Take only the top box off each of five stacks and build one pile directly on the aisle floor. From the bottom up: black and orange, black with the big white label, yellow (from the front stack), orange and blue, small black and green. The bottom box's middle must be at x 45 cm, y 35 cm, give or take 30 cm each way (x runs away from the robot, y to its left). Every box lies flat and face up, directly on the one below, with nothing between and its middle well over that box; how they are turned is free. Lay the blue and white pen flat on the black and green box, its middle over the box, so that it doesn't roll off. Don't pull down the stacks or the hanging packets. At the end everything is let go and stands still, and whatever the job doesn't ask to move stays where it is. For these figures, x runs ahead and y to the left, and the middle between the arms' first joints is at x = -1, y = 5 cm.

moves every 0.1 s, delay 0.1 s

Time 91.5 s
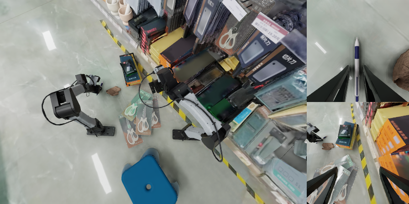C570 R501675347465568564589501546097 L380740369513587547597499475028

L500500500500500500490
L500500500500500500490
L500500500500500500490
L500500500500500500491
L500500500500500500493
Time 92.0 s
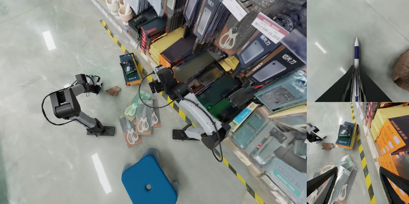C570 R501675347465568564589501546097 L380740369513587547597499475010

L500500500500500500495
L500500500500500500495
L500500500500500500495
L501483500500500500505
L501466500
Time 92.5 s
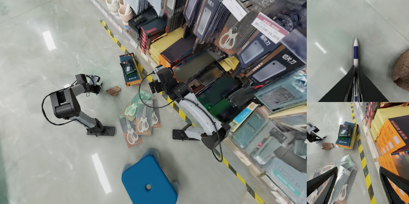C570 R501675347465568564589501546097 L380740369513587547597499475009

L506449503
L510434510502499501500
L519429514501497500500
L526433511499495500500
L531437509497493499500
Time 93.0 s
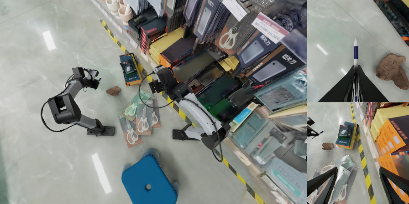C570 R501675347465568564589501546097 L386720374513586549596500474009

L532438507496491499500
L534441509497489499500
L536444511497488500500
L535459511497488500500
L532474512496488500500
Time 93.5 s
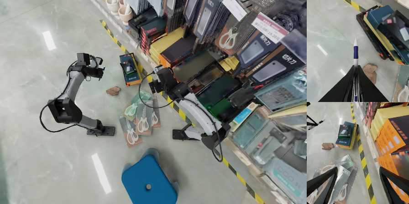C570 R501675347465568564589501546097 L404697382513585551597499477009

L528485511495487501500
L528490514495487501500
L530488517498488501500
L530488519499489501500
L531490519500489501500
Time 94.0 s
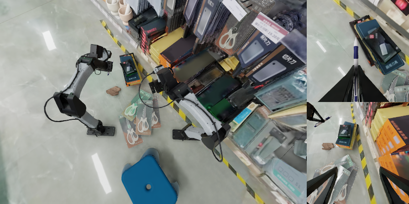C570 R501675347465568564589501546097 L420694388509587548599498485009

L531491520500489501500
L532492519500489502500
L532492520500489502500
L531493519500489502500
L530495518500489502500
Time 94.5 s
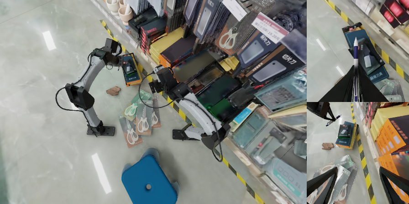C570 R501675347465568564589501546097 L437692396506587548600498491009

L524508515499490502500
L518519512499491502500
L507519506499492503500
L500519506501493503500
L497517505502495502500
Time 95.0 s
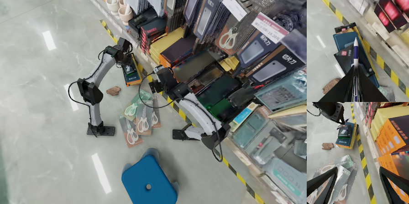C570 R501675347465568564589501546097 L446698399503589546600499497009

L496518506503496501500
L498512508505496500500
L499504511507497499500
L500498511508497499500
L500492511508497499500
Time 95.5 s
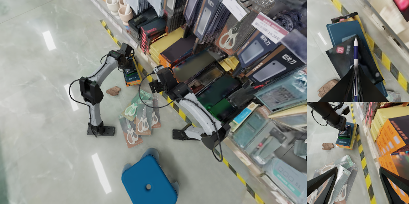C570 R501675347465568564589501546097 L446708399501590543600500498009

L498493507506497500500
L498495505505497500500
L498498504504498500500
L497501503504498500500
L497502503504498500500
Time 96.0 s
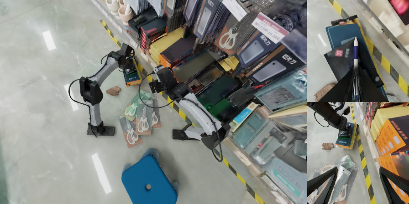C570 R501675347465568564589501546097 L446708400501589546600499499009

L498502503503498501500
L498502503502498501500
L497501503502498501500
L497501503502498501500
L497502503502498501500
L498502503502498501500
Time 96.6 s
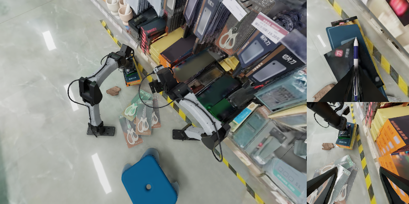C570 R501675347465568564589501546097 L446708400502588547600499499009

L498502503501498501500
L498501503
L498501502
L498501502
L499501502
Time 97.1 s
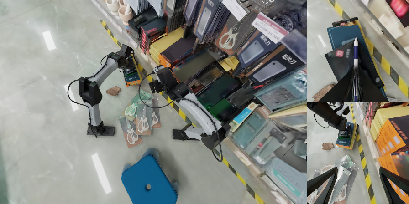C570 R501675347465568564589501546097 L446708400501588548600499500009

L499501502
L500501502
L500501502
hold
hold
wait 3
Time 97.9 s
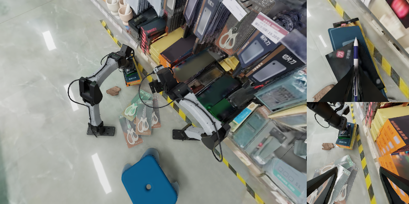C570 R501675347465568564589501546097 L445708401500587549600500501009

hold
hold
L501501498500500500523
L500501498500500500523
L500499499500500500515
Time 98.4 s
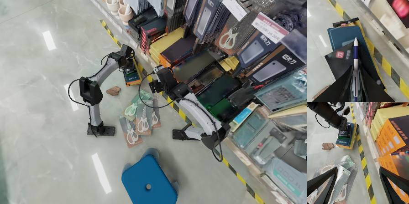C570 R501675347465568564589501546097 L445709401499587549600500501031

L500499498
L500499498
L500499498
L500484498
L500468498
L500453498
L500445497
L493451481
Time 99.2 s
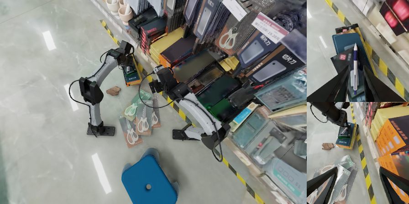C570 R501675347465568564589501546097 L447697404501585552600498501032

L486461466495500502500
L484475459494500502500
L485470462
L488466467
L491469473
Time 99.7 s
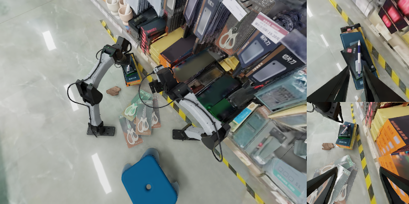C570 R501675347465568564589501546097 L443690396499588547600501501032

L494476477
L495481479
L495481479
L495479479
L495477479
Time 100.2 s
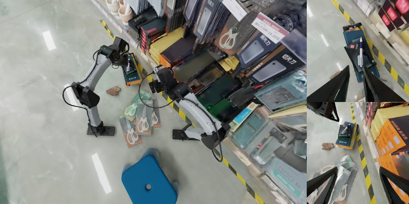C570 R501675347465568564589501546097 L441688392498588547600501501032

L496478481
L497480484
L497483486
L498484487
L498484487
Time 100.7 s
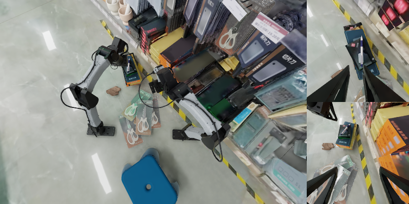C570 R501675347465568564589501546097 L440687390499588547600501501032

L498483487
L498485489
L499489493
L499497497
L500504500
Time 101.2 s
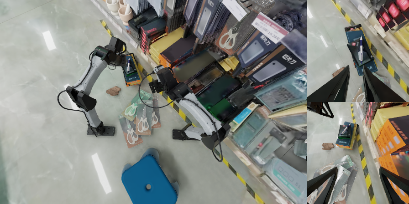C570 R501675347465568564589501546097 L440681387500587549600499501032

L501504501
L501504501
L501504501
L501504501
L501502502
L501502502
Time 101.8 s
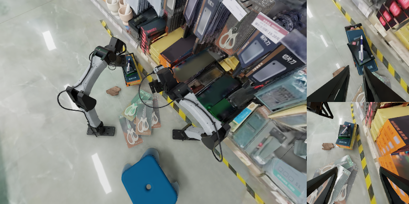C570 R501675347465568564589501546097 L440682387500587549600500501032

L501502502
L501502502
L501502502
L501502502
L501502502
L501502502
L501501502
L501501501
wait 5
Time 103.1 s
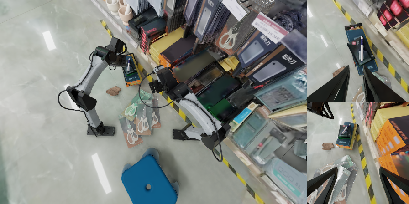C570 R501675347465568564589501546097 L440683387500588548600500501032

hold
hold
hold
hold
hold
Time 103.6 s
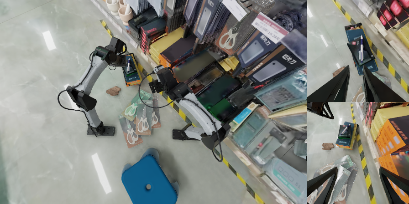C570 R501675347465568564589501546097 L440683387500588548600500501032

hold
hold
hold
hold
hold
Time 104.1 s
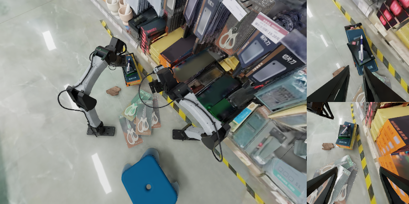C570 R501675347465568564589501546097 L440683387500588548600500501032

done
